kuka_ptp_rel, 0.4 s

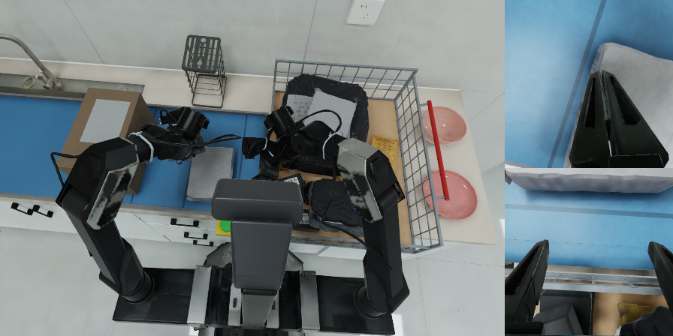R joints 41 120 -99 38 20 -47, 314 16 153, -1 59 -81, 100 1 0, 72. L joints -28 101 -71 28 20 -42, 358 212 160, 45 8 -89, 32 -95 7, 0. Camera -41 2 936, 41 3 -91, 6 -100 0

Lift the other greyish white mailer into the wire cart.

R: PTP_REL {A1 0.97, A2 2.13, A3 -0.01, A4 -2.42, A5 -0.47, A6 0.82}
R: GRIP(72.8)
L: PTP_REL {A1 7.56, A2 -11.29, A3 22.61, A4 -21.52, A5 -14.84, A6 27.22}
